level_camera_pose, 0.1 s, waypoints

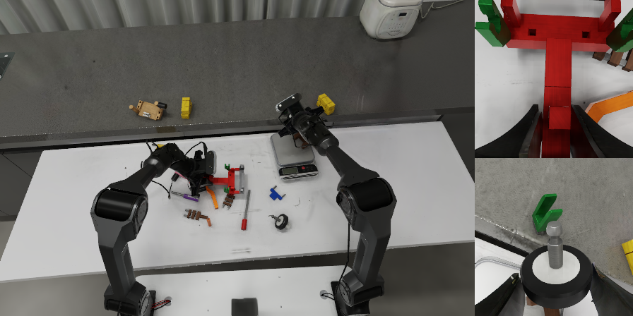R 192 782 649, 0 70 71, 84 -38 37, 51. L -113 890 469, 46 88 10, -2 12 -99, 20. Camera 933, -1 85 53, 100 2 0
R548695412500570571584462537051 L472722367546588510498512401020

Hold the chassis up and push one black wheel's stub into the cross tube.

R543683417495557582581454537011 L471718370549586514503514401000
